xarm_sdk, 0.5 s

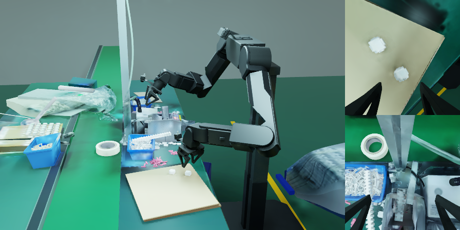R 447 -231 226, 59 1 -80, 0 -100 -1, 99. L 287 235 79, 12 -17 -98, -81 -58 0, 58. Camera 527 1781 877, -10 -93 -34, -99 11 0
right.set_servo_cartesian([447.0, -231.0, 226.0, -179.4, -36.5, -0.3])
right.set_gripper_position(843)
left.set_servo_cartesian([287.3, 235.3, 78.6, -180.0, -12.0, -54.3])
left.set_gripper_position(490)

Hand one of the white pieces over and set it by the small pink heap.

right.set_gripper_position(842)
left.set_servo_cartesian([286.4, 235.4, 73.6, -180.4, -12.2, -44.9])
left.set_gripper_position(489)
